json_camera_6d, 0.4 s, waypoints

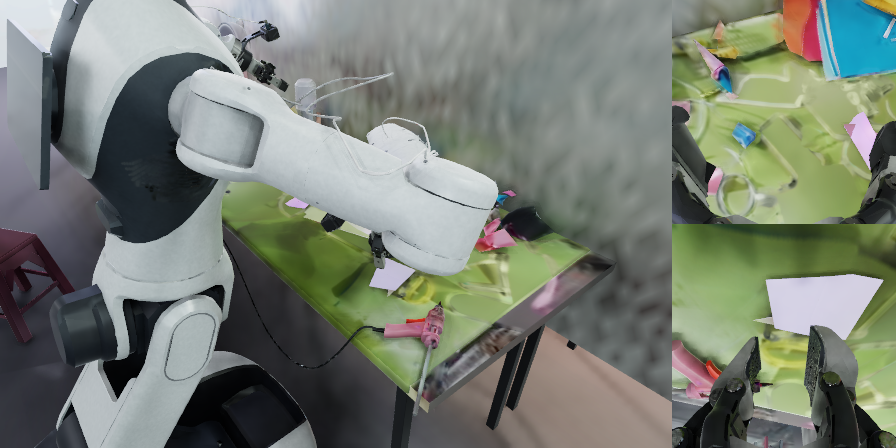R 99 75 925, 0 81 59, 38 -54 75, 35. L -161 -411 1276, 74 30 60, 41 50 -76, 120. Camera 636, -1 -84 -54
{"right": {"position": [0.099, 0.075, 0.925], "rotation": [-0.925, -0.225, 0.307, 0.381, -0.545, 0.747], "gripper": 0.035}, "left": {"position": [-0.161, -0.411, 1.276], "rotation": [0.528, -0.812, -0.250, 0.415, 0.503, -0.758], "gripper": 0.120}}

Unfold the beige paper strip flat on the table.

{"right": {"position": [0.092, 0.089, 0.926], "rotation": [-0.959, -0.146, 0.244, 0.285, -0.520, 0.805], "gripper": 0.030}, "left": {"position": [-0.161, -0.411, 1.276], "rotation": [0.528, -0.812, -0.250, 0.415, 0.503, -0.758], "gripper": 0.120}}
